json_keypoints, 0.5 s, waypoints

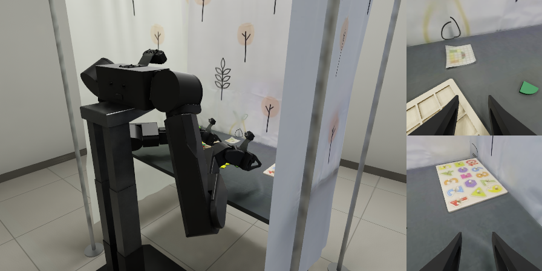R 332 -300 114, 82 -34 -45, -39 -92 0, 38. L 583 77 40, 86 -27 -44, -31 -95 -2, 37. Camera -559 -776 589, 72 60 -34, 64 -77 0
{"right": {"points": [233.5, -259.1, 168.0, 343.5, -273.9, 113.9, 321.2, -327.0, 113.8]}, "left": {"points": [479.9, 109.6, 92.5, 573.6, 49.7, 39.2, 591.5, 103.9, 40.3]}}

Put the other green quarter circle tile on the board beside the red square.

{"right": {"points": [233.5, -259.0, 167.6, 343.7, -273.4, 113.6, 321.2, -327.2, 113.6]}, "left": {"points": [538.6, 33.8, 109.1, 581.8, -60.3, 42.0, 626.7, -24.1, 45.0]}}
